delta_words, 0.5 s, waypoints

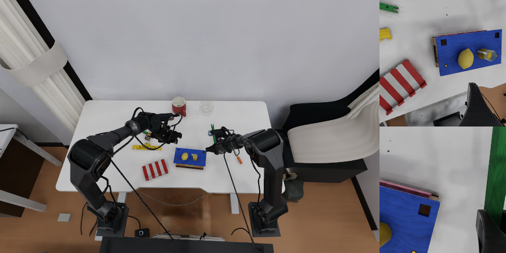R 136 990 464, -12 95 30, 98 7 17, 11. L -84 846 441, 35 93 9, 93 -33 -18, 29. Camera 1090, -1 85 52, 100 1 0

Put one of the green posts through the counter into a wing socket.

R left 40 up 42 near 33 tipaway 11 ccw 19 tipleft 11 close 11 L right 63 up 58 near 29 tipnear 2 cw 2 tipright 8 open 1
